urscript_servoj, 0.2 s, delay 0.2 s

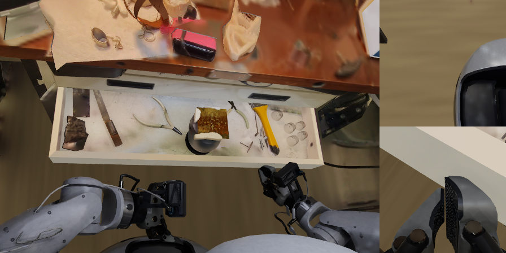R joints -31 -24 -35 -101 -21 20 -36, 314 -218 6, 72 51 -47, 58 -81 0, 0. L joints 80 -34 -37 -114 72 -34 3, 188 41 101, 0 -90 -44, -100 -1 2, 120. Camera 136 207 854, 33 -23 -92, -1 -97 24
servoj([-0.5403, -0.4264, -0.6189, -1.7567, -0.3740, 0.3477, -0.6202]) # right
rq_move(255) # right
servoj([1.3946, -0.5906, -0.6404, -1.9810, 1.2653, -0.5904, 0.0504]) # left
rq_move(1) # left

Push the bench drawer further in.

servoj([-0.5076, -0.4448, -0.5875, -1.7206, -0.3495, 0.3260, -0.6071]) # right
rq_move(0) # left
